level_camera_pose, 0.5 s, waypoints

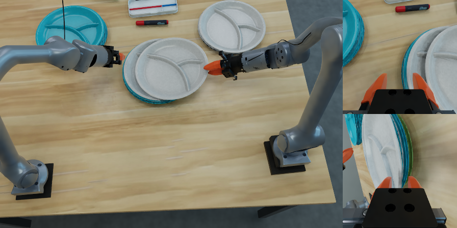R 110 902 567, -79 58 17, 58 81 -10, 25. L -209 889 617, 21 81 55, 97 -12 -20, 42. Camera 999, -2 91 41, 100 2 0
R528726392421558517558581490025 L448722404521581555597488480042

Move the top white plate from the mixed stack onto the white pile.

R525728392421559516558581490000
